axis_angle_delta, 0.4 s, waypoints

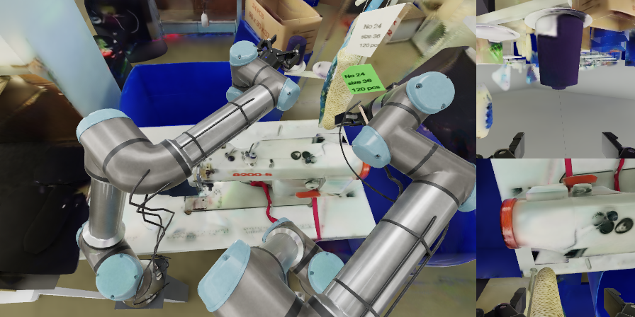R 394 -391 867, 47 -1 -88, 4 100 1, 88. L 725 -218 920, 81 -58 9, 58 81 -1, 87. Camera -82 -25 1459, 52 -2 -86, -1 -100 2

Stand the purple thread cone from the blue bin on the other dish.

right position: 4.7 -18.3 -11.4; rotation: 0.36 0.47 -0.81 19.6
left position: 0.0 0.0 -0.1; rotation: 0.28 0.75 -0.60 0.1; gripper: 8.8
